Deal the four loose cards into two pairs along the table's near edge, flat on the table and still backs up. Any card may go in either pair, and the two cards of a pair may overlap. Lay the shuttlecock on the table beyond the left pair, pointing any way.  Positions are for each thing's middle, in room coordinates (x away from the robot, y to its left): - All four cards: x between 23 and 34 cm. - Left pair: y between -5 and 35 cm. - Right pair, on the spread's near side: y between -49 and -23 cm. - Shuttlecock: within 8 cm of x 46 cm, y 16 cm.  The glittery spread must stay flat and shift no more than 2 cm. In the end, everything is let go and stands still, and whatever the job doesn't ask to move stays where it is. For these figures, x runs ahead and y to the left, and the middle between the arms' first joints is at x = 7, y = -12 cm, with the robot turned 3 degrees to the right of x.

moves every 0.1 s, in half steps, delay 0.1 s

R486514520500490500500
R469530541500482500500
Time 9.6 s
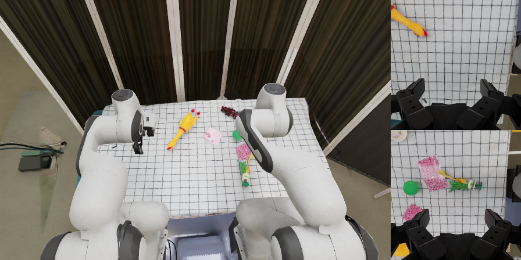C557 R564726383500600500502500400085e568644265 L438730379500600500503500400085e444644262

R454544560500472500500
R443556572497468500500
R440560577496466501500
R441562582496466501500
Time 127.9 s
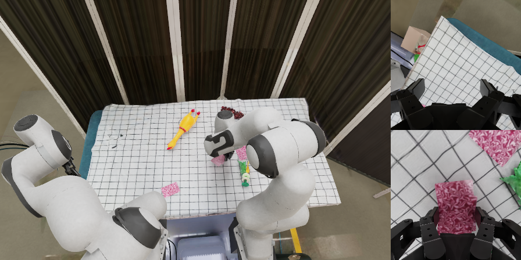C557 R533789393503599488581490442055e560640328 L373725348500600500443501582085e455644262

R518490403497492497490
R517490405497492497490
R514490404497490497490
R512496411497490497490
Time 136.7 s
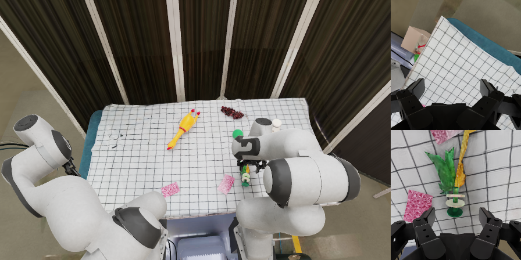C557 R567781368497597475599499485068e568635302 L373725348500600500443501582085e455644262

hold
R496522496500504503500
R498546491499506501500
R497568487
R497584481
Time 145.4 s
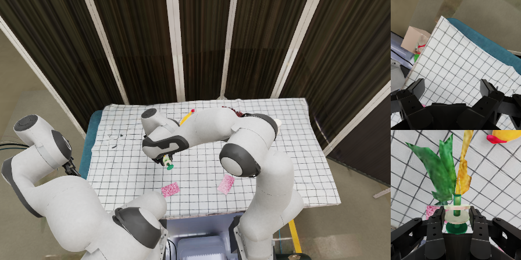C557 R460774379514597480581500558036e537649336 L373725348500600500443501582085e455644262

R401556521497482497490
R405564520496482496490
R425572518496484496490
R442574516497484497490
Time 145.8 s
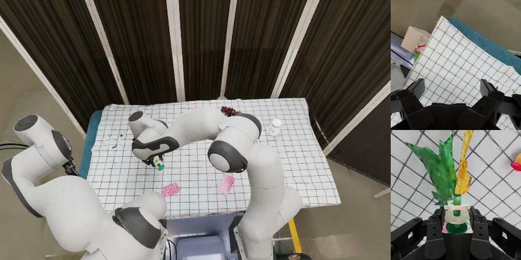C557 R447780380516597482575500566036e529657342 L373725348500600500443501582085e455644262

R461570516497486497490
R474552515499490499490
R481544514499490499490
R484536515500492500490
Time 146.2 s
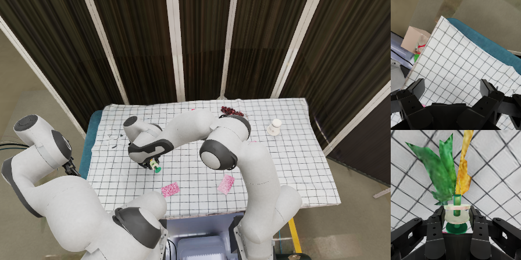C557 R443788380518597482572500569036e523665346 L373725348500600500443501582085e455644262

R487534512500492500490
R487532512499492501490
R487528512500492503490
R488528513500492503490
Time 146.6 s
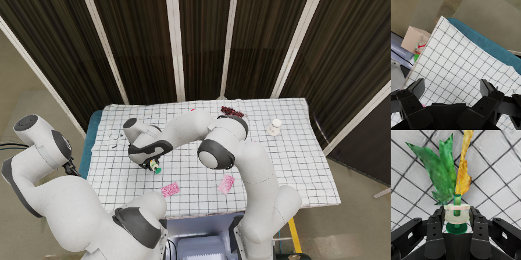C557 R443791380519596481571499570036e522667348 L373725348500600500443501582085e455644262

R488530513501494501490
R487532512503494503490
R487528512
R485524510
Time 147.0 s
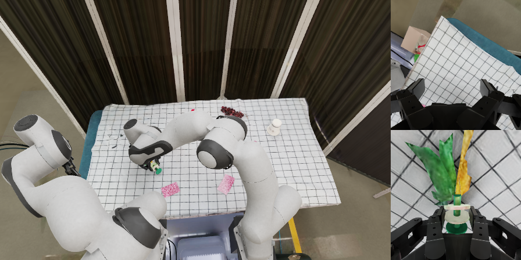C557 R443794381520596481570499572036e521668348 L373725348500600500443501582085e455644262

R487518512500496503529
R487514512500496503529
R487512512500496503528
R488512511500496503519
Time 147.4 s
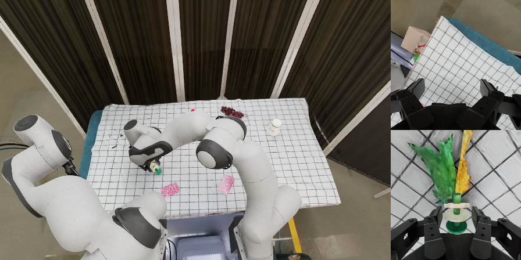C557 R443795381520596482570499572050e521669349 L373725348500600500443501582085e455644262

R488512511500496503510
R490512509
R491512508
R493510507
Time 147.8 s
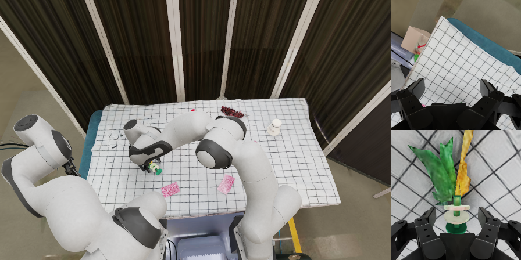C557 R442795381519596481569500572065e521670349 L373725348500600500443501582085e455644262

R493510507
R491508505
R491508505
R491508505
R493508507
R493508507
R493508507
R494508505
R494506505
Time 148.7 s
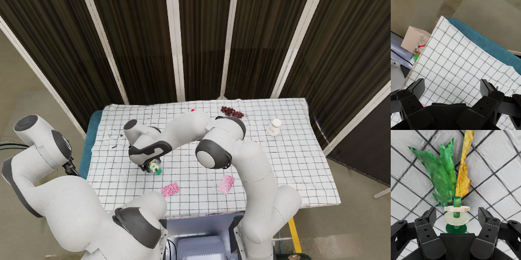C557 R442796381519596481569500572065e520670349 L373725348500600500443501582085e455644262

R494506505
R494506505
R494506505
R494506505
R496506504
R497504503
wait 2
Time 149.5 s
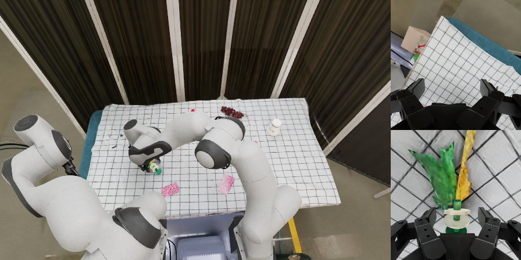C557 R441797382519596482569500573065e520671349 L373725348500600500443501582085e455644262

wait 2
R496482504
R493462507
R488436511501500499510
R490414509500500497510
R491394508499500496517
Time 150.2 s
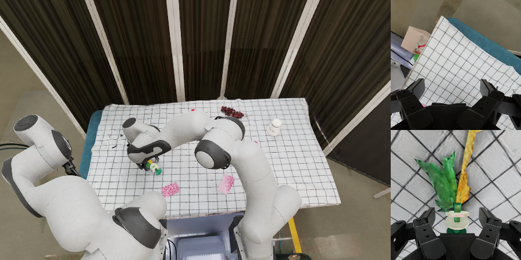C557 R439795384518597483569501573068e520671349 L373725348500600500443501582085e455644262

R493384507497500497510
R494382505497500497507
R494384502
R500416494493502498500
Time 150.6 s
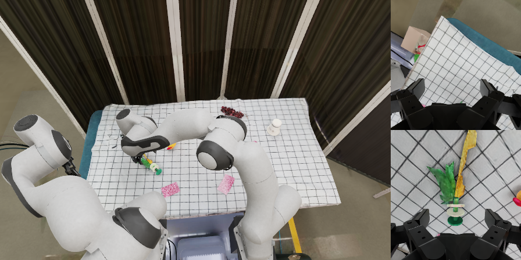C557 R436779388518597485568498573085e521667347 L373725348500600500443501582085e455644262

R505448488493502498500
R509474484492502497500
R512488481492502497500
R512490481492502497500
